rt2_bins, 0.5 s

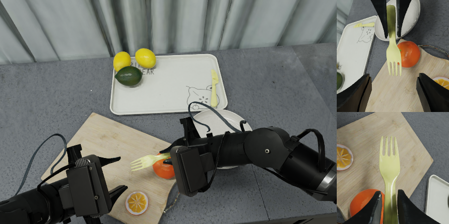R 255 21 153, 29 71 -64, 79 19 58, 12. L 205 120 193, 54 -61 -58, -81 -18 -57, 45. Camera 16 40 638, 59 -5 -81, -8 -100 0

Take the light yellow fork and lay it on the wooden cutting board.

0 128 128 128 128 128 128 255 149 103 104 123 127 134 148
